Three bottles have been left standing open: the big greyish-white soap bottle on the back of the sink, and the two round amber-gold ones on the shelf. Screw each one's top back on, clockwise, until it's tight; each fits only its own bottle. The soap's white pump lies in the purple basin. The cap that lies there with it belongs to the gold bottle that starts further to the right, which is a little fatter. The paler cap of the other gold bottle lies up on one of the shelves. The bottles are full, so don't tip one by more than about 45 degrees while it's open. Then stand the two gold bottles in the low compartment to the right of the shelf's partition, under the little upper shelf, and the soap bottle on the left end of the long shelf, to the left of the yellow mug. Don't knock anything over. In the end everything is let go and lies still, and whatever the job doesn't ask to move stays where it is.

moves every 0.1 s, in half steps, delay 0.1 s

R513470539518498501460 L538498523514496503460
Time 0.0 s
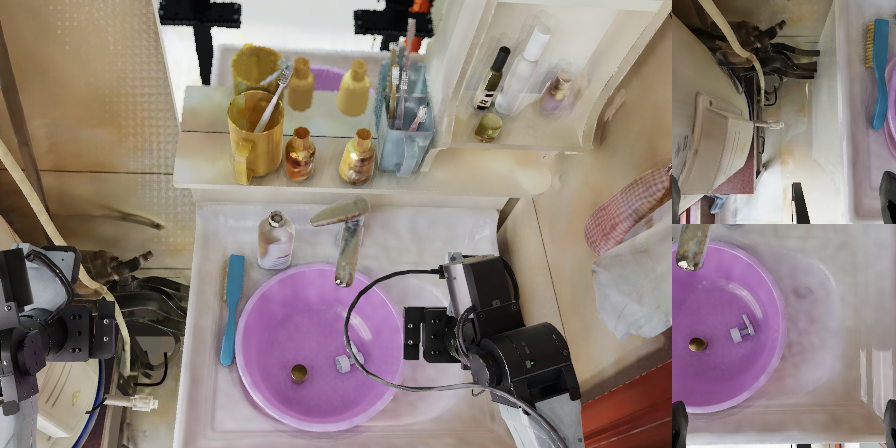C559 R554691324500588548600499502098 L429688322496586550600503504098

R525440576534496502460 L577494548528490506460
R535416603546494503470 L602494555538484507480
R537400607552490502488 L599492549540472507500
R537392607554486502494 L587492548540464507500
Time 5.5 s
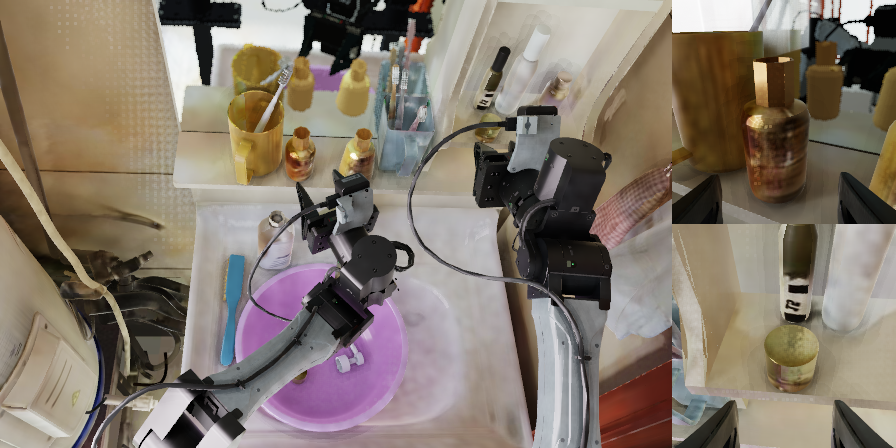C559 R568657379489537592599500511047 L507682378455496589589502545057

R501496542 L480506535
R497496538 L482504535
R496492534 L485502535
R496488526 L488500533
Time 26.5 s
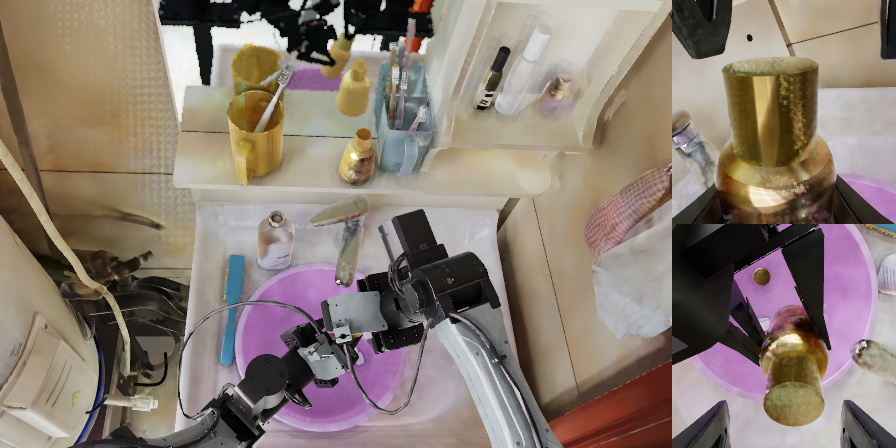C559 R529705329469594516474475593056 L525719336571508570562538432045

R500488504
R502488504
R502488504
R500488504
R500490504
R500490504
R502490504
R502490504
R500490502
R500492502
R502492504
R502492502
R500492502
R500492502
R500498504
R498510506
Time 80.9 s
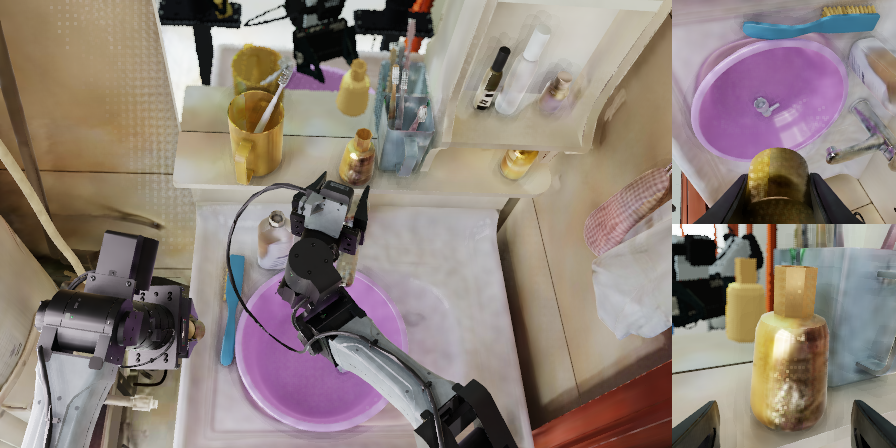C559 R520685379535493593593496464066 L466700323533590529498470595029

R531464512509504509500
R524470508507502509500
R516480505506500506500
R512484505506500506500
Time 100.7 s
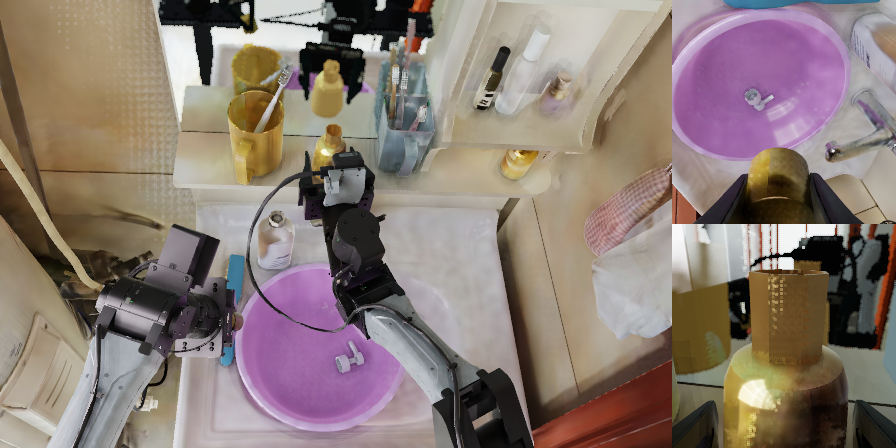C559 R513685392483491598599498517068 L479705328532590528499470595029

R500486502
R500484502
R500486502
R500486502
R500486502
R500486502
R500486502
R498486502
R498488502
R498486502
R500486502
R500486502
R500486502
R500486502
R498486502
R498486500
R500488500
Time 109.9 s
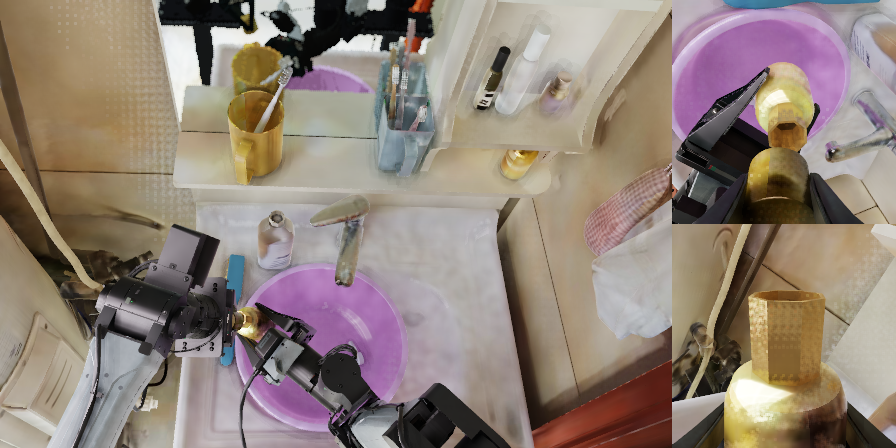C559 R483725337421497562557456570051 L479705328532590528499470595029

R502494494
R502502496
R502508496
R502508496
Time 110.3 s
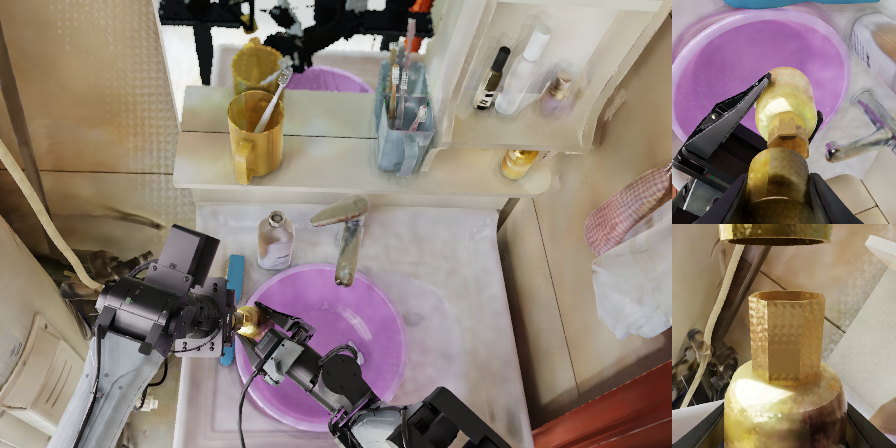C559 R483723337422495562557456569051 L479705328532590529499470595029

R502504498 L500504504
R500502500 L501506508
R500498502500500500490 L501510514498500500490
R500496502 L499510510
R500494502 L499506508
R500494502 L498498506
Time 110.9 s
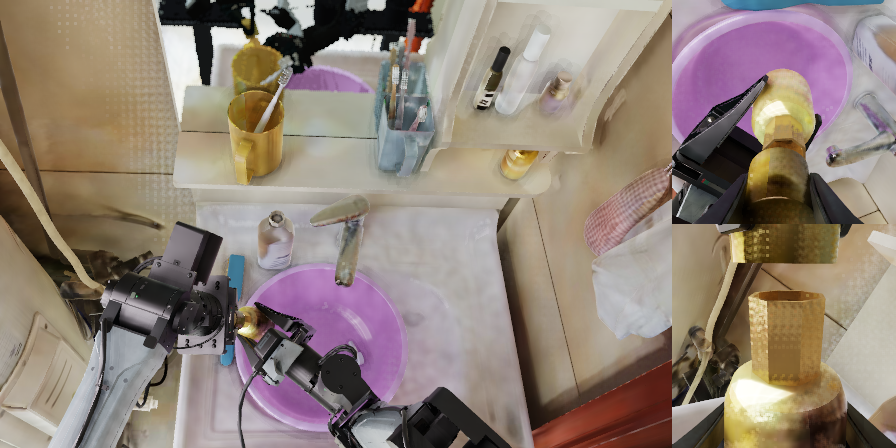C559 R483724337422496562557456569051 L479707329532591527499472596029

R500494502 L498496504
R500494502 L498496504
R500494502 L498496504
R500494502 L498496504
R500494502 L498496504
R500496502 L498496504
R500494502 L498496504
R500496502 L500496504
R498496502 L500496504
R500496502 L500496504
R500496502 L500496504
R500496502 L500496504
R500496502 L500496504
R500496502 L500496502
R498496502 L500496502
R498496502
R498496502
R498496502
R498496502
R500496502
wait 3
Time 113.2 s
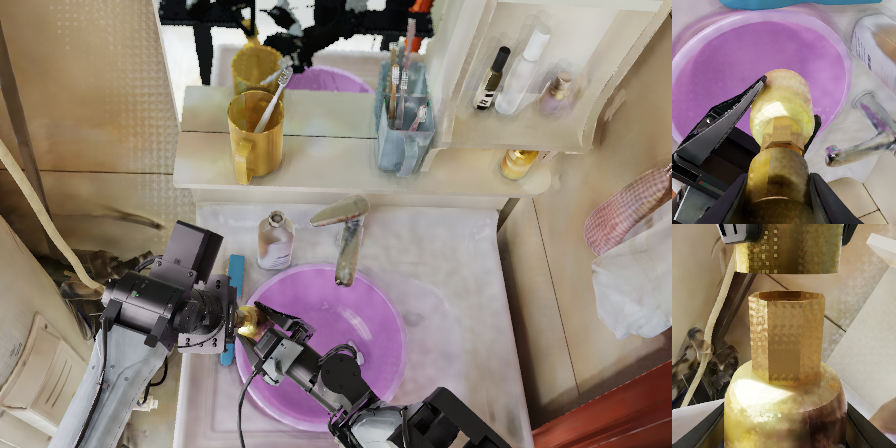C559 R483724337422496562557456569051 L479707330532591528499471596029

R498500502
R500500502 L498500502502498502490
R500500502
L498502502
L500506500
L502510502
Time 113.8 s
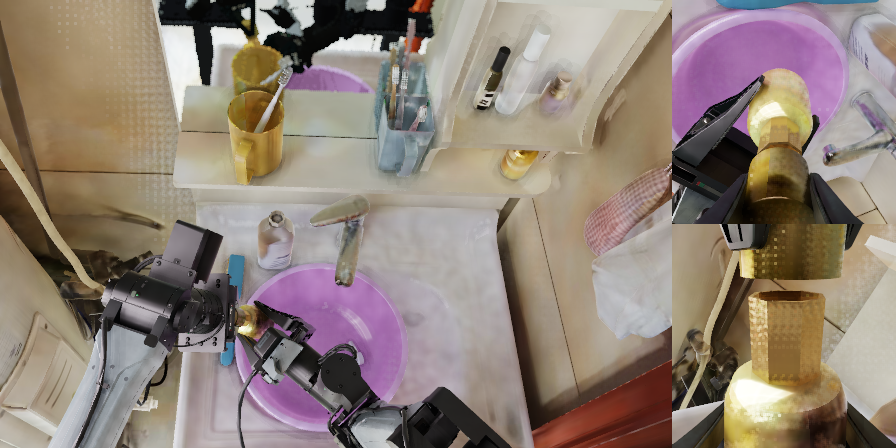C559 R483723337422495562557456569051 L480707331532590528499470595029

L502514500
L502518498
L502526496
L502532496496498504490
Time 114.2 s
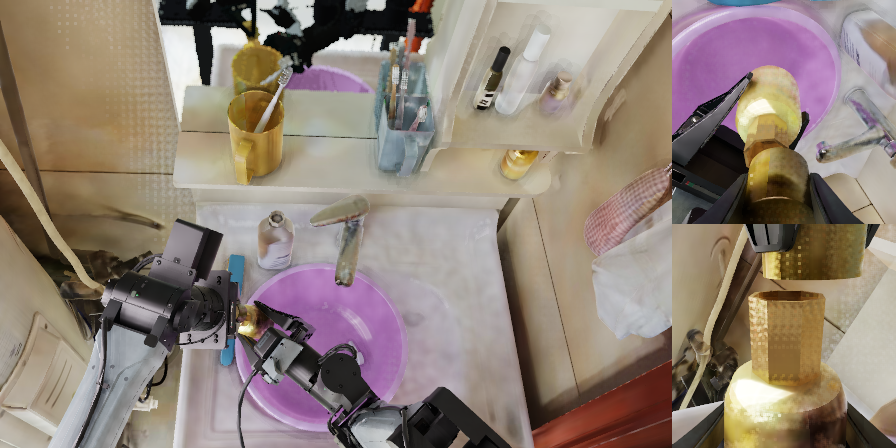C559 R483723337422495562557456569051 L480706332533589531499467594029

L502540494494498506490
L502542494492496505490
R496496498 L503540492492498505490
R494496494 L505540492492498505490
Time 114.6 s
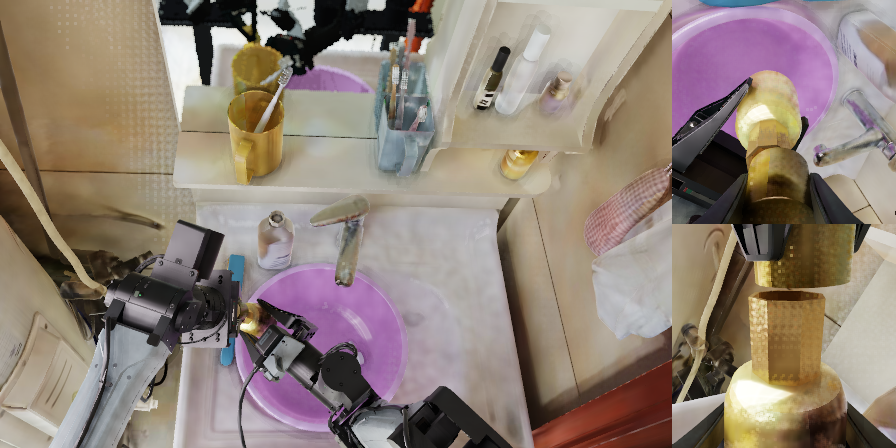C559 R484724339423497564559456568051 L480708333533589532499467594029

R493496491 L506542494494498504490
R493498491 L506540498494498504490
R495508492 L502538496494496506490
R495508492 L502534496494496506490
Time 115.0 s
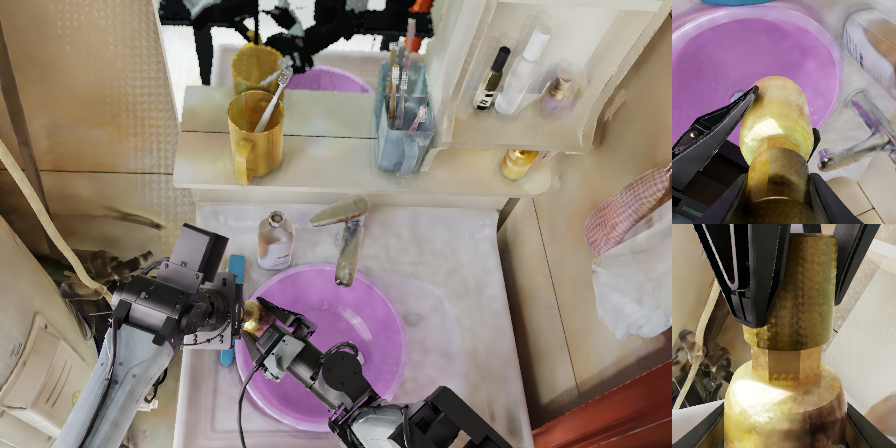C559 R483722339423494563559456568051 L481711334533589531499467595029

R496508494 L500530496494496506490
R496510494 L498526494494496506490
R496508494 L498526494494498506490
R496508494 L498526494494498506490
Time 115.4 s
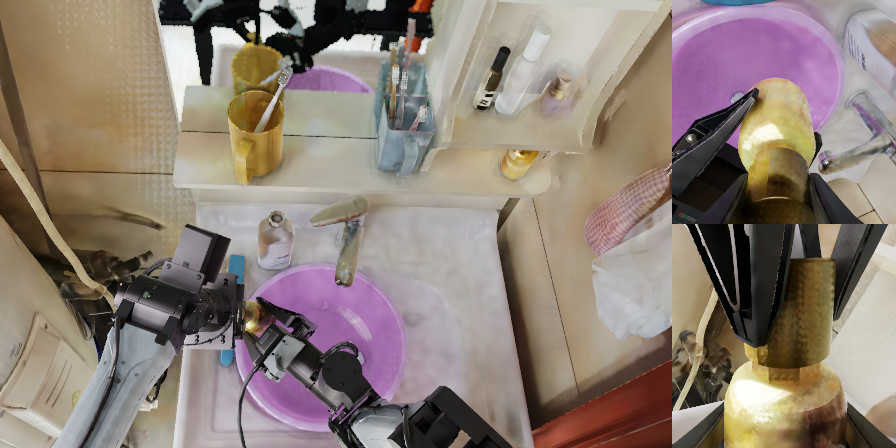C559 R483722339423494563559456568051 L482712334533589531499468595029

R496510494 L498524494494498506490
R496508494 L498524494494498506490
R496508494 L498524494496496506490
R496508494 L498524494496496506490
R496510494 L498524494496498506490
R496510494 L499522492496498506490
R496508494 L499520492496498506490
R496508494 L499520492496498506490
R496508494 L499520492496498506490
R496508494 L499520492496498506490
R496508494 L499520492496498506490
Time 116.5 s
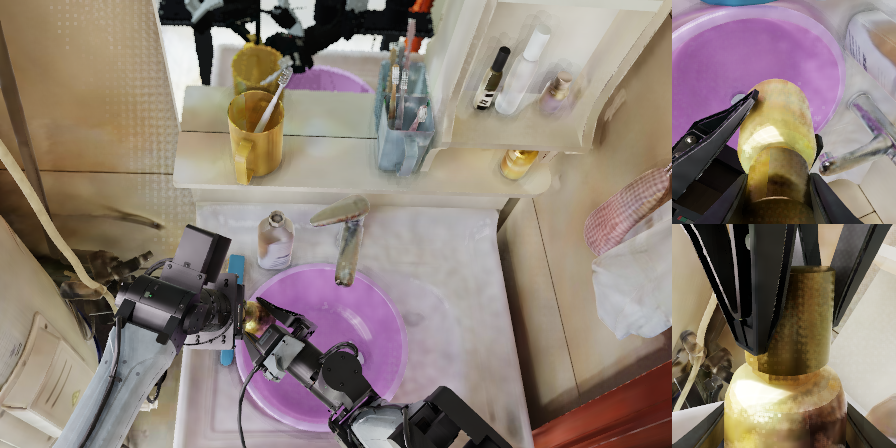C559 R483722338423494563558456568051 L482713334533589531499468595029

R496508494 L499518492496498504490
R498504496 L499516492496498504490
R498502496 L498512494
R498502496 L498512494
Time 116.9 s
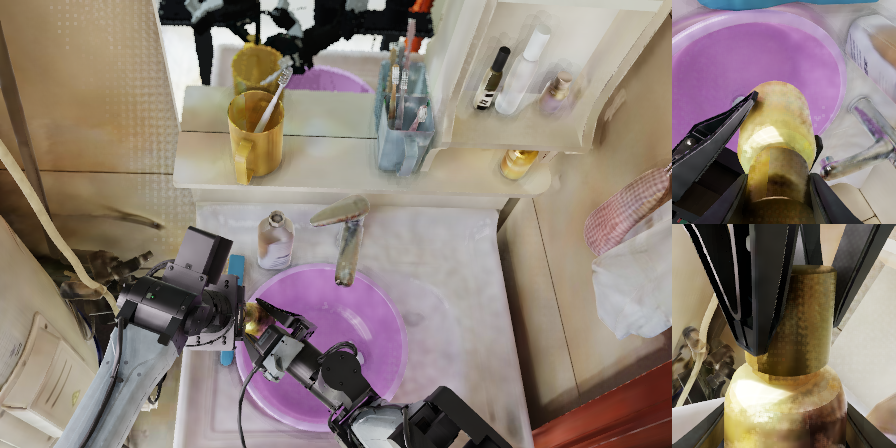C559 R483723338422496563558455568051 L482713334532590531498468595029

R498502496 L500512494
R498502496 L502514500498500502490
R498502496 L506514504500500500490
R498502496 L506514504
R498500496 L504512502
R498498494 L504512502509534513490
R498498494 L504512502522566524490
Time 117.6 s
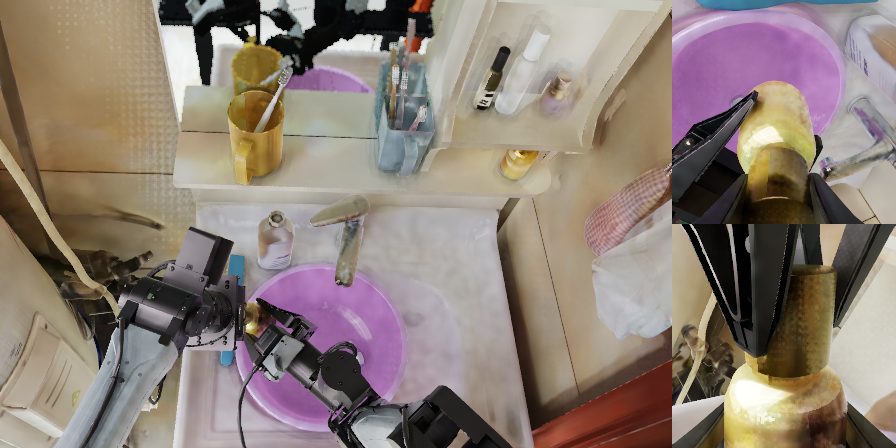C559 R483724339423496563558455568051 L482714334532589531499467594029

R498498494 L504510502532594534490
R496498494 L502510500537610541490
R496498494 L502510500539618543490
R496498494 L502510500541622545490
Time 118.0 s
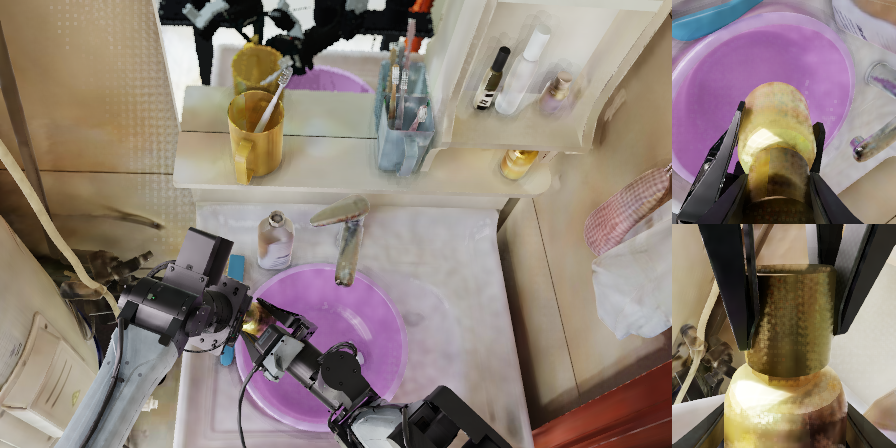C559 R483724339423496563558455568051 L482714334532589531540457581029

R496500494 L502510502541622545490
R498502496 L502510502543622545490
R498504496 L502510504543622545490
R500504498 L502512504543622545490
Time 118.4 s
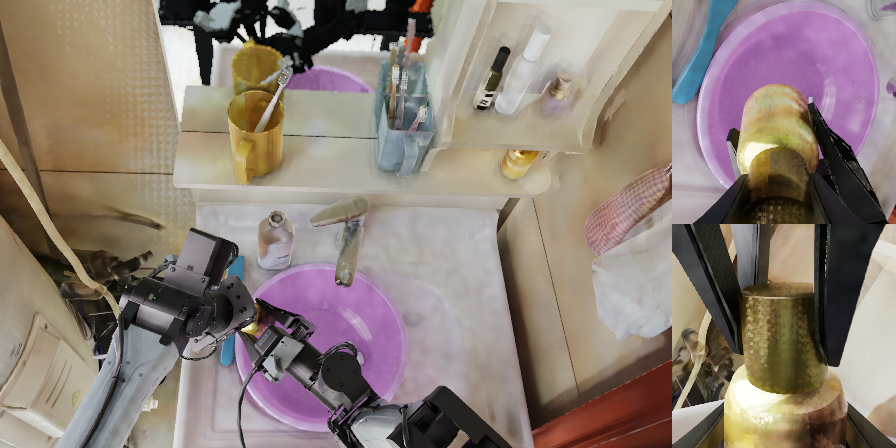C559 R483723338422495563558455568051 L482714334532590531584458535029

R500504498 L502512504543622545490
R500504498 L504512504543624545490
L504510504543624545490
L504510504543624545490
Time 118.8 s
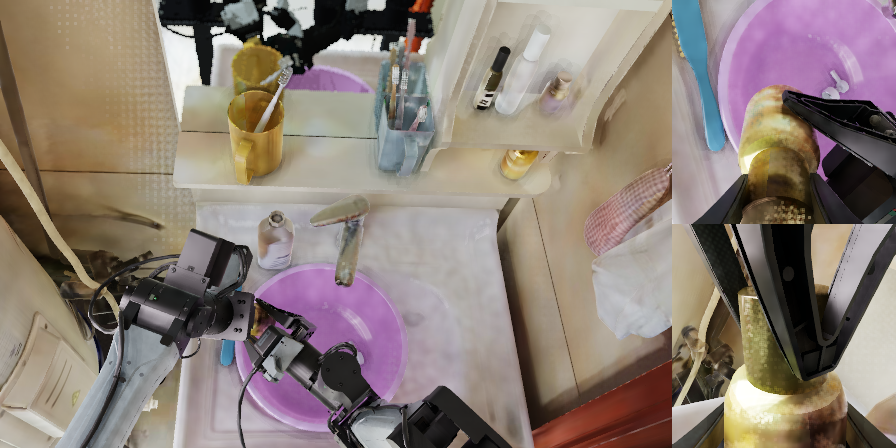C559 R483723338422495563558455568051 L483714335531590531594476475029

L504510504543626545490
R498502496 L502508504545628547490
R498502496 L502508504545630547490
R494502494496496502490 L500500500500500500490
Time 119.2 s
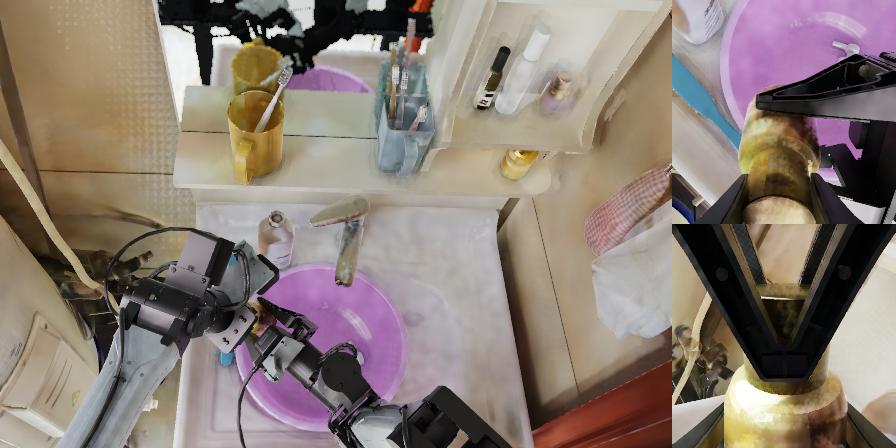C559 R484723339425494566560455565051 L484714336533589533568502427029

R491506489496492500490 L500500500500500500490
R493504489498492500490
R496502496 L504498504
R496502496 L504498504
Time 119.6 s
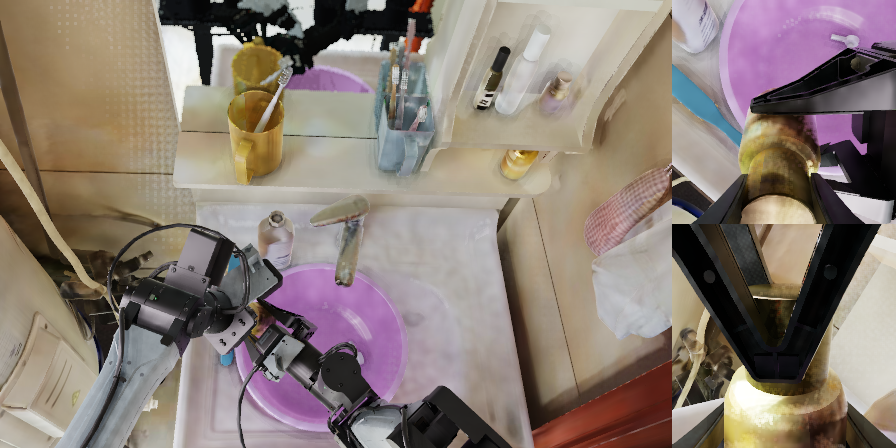C559 R483723339423495564559457568051 L484714335532589532568502427029

R496502496 L504502504
R496502496 L506506506
R498502496 L506506506508516505490
R498502496 L506504504511528509490
R498500496 L506502504517540513490
R498500496 L506502504521552518490
R496502494 L500500500500500500490
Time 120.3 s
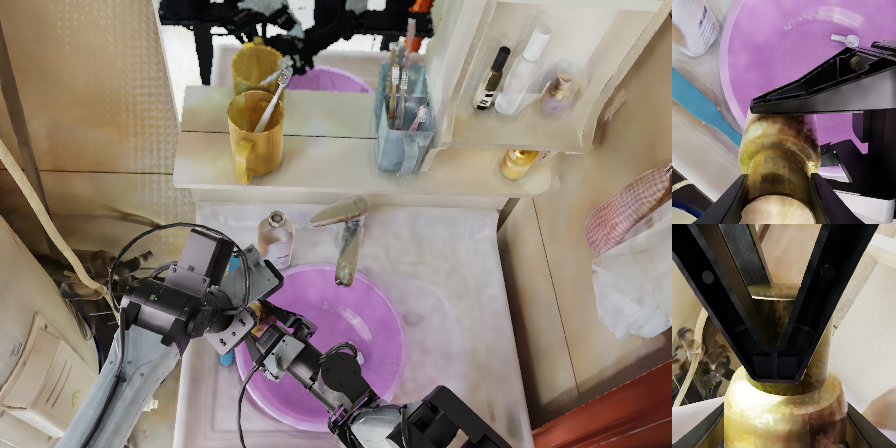C559 R484723339424495565560456567051 L484714335532589532566503425029

R493502491500494498490 L500500500500500500490
R493504489498494498490
R494502494
R496502494
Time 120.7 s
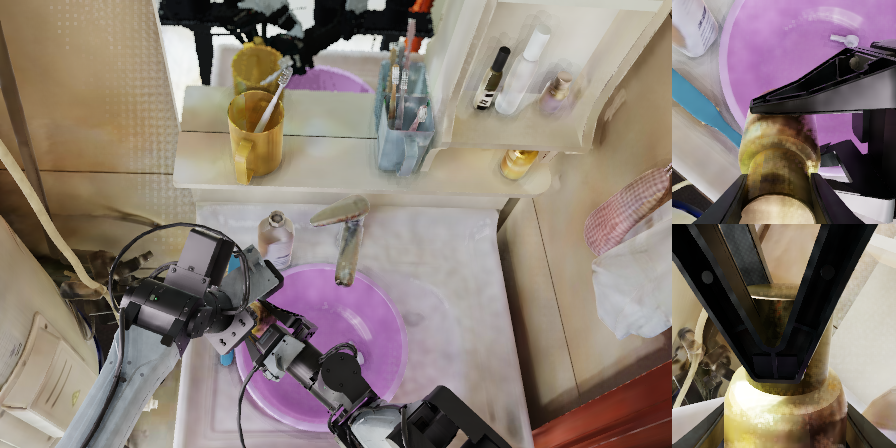C559 R484723339424495564560457568051 L484714335532589532567503425029

R498500498 L498496494
R500500502500500500490 L495492484
L495492484504506500520
R502500504 L499492488504506500520
R505502510500506500490 L501492490502506500513
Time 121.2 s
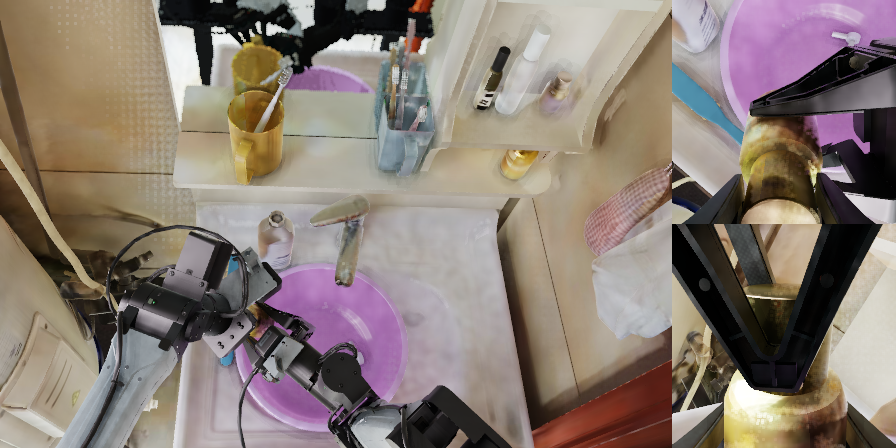C559 R482723337420494560556457571051 L483714334531589533567504426041

R516504523498516498490 L503490492
R518504527498518498490 L503488492
R520504529498520498490 L503490490
R520502529498520498490 L503488490
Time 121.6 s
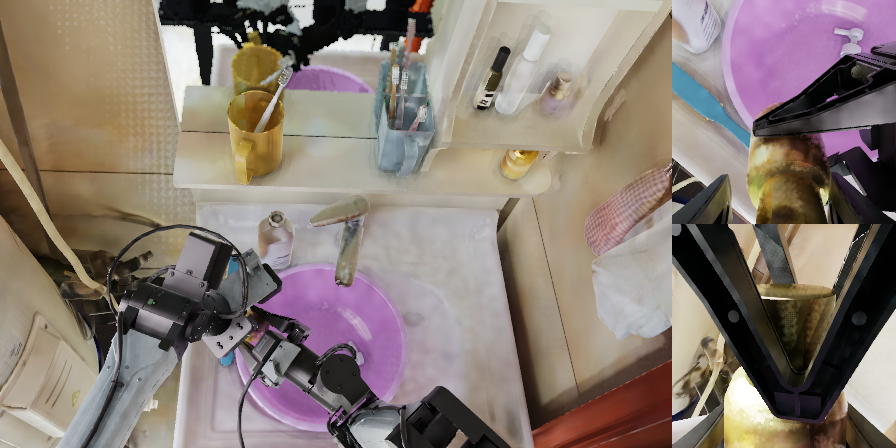C559 R481723335418494557554457572051 L483715334531589533565505425048

R520502529500518498490 L503490490
R520502527500518500490 L497474486
R520500527500520500490 L491458479
R520502529500520500490 L484434473
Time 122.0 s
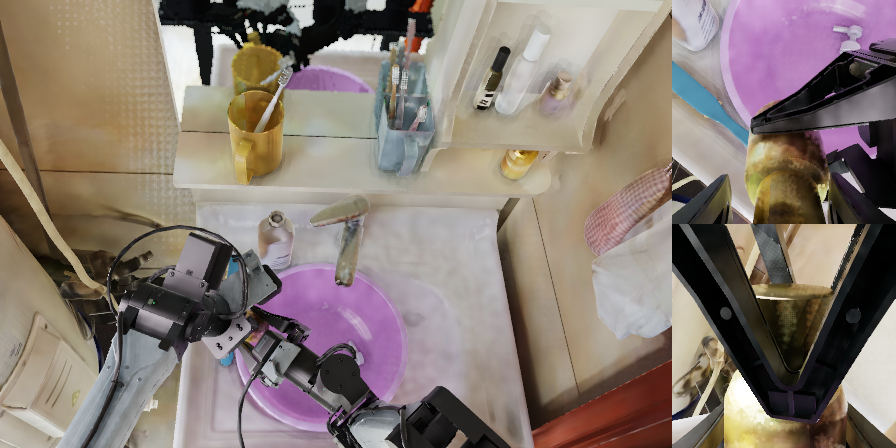C559 R481723335418494557554457573051 L482715333530590531565504424048

R520504529498520498490 L482408477509500493500
R520504529498520498490 L485412481511500491500
R520504529498520498490 L489426485511500491500
R520504529498518498490 L495452488507500492500
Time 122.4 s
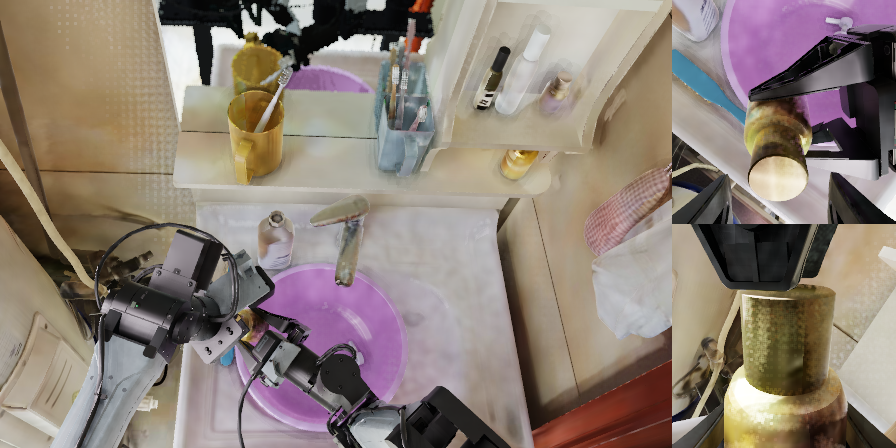C559 R481723335418494557554457572051 L480707329529591531565505424048

R520504529498518498490 L499468490505500492500
R566490531487528515490 L511488489505504490500
R610478534474538534490 L521506487507508488500
R648468535463544545490 L545550483507518484500
